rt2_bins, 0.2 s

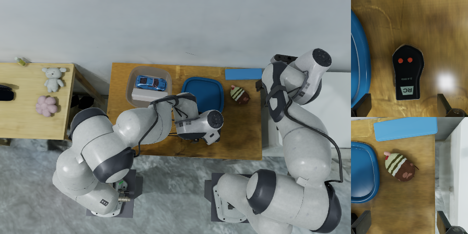R 438 -413 253, 0 14 -99, -3 -99 -14, 88. L 286 -99 66, 4 18 -98, -100 10 -2, 88. Camera 69 -19 1358, 21 0 -98, 4 -100 0

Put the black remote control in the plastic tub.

0 128 128 128 128 128 128 0 128 127 128 128 128 129 0
